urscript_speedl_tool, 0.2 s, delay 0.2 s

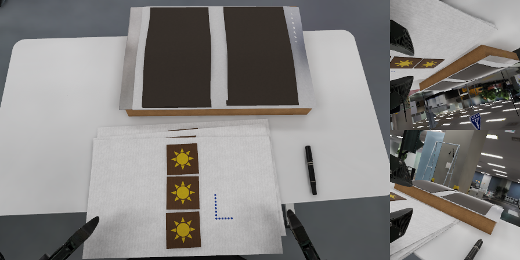R 237 752 69, -33 13 93, 34 94 -1, 37. L -235 755 53, 61 26 75, 39 -92 0, 35. Camera 867, 1 93 36, 100 -1 0

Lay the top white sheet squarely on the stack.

speedl(in_tool([-0.123, -0.005, -0.087, 0.14, 0.11, 0.32]), a=5) # right
rq_move(171) # right
speedl(in_tool([-0.107, -0.012, -0.056, -0.24, 0.03, -0.29]), a=5) # left
rq_move(173) # left
